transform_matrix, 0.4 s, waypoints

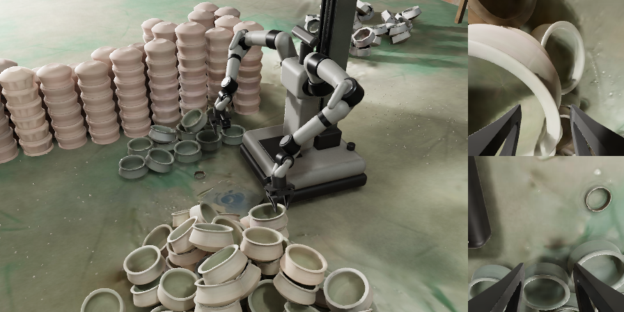R 327 -176 237, 1 0 -100, 100 -1 1, 44. L 291 447 238, 2 34 -94, -100 3 -1, 44. Camera 898 1551 1334, -29 -77 -56, -94 35 0
right matrix: 0.013 1.000 0.007 0.327 1.000 -0.013 0.001 -0.176 0.001 0.007 -1.000 0.237; gripper: 0.044
left matrix: -0.024 -0.999 0.021 0.291 -0.941 0.030 0.337 0.447 -0.337 -0.012 -0.941 0.238; gripper: 0.044

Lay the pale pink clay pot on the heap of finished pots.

right gripper: 0.045
left matrix: -0.020 -1.000 0.011 0.289 -0.939 0.023 0.343 0.423 -0.344 -0.004 -0.939 0.315; gripper: 0.045
